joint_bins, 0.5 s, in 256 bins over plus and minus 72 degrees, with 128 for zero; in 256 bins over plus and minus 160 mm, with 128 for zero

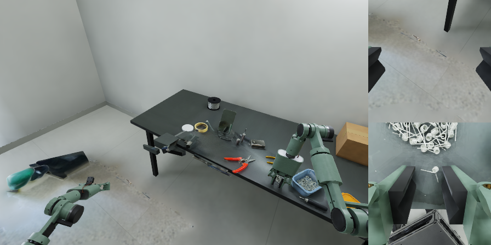R joints 132 -78 -66 -62 3 107 24, 637 -454 17, 0 0 -100, -57 -82 0, 24. L joints 80 99 -94 -83 11 43 -17, 670 449 -32, 74 0 -67, 0 -100 0, 75. Torso joints 597. Base. Camera 103 1 767, 82 0 -58, 0 -100 0

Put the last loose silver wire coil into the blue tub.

128 128 128 128 128 127 128 84 128 128 128 128 128 128 128 255 128 128 128 128
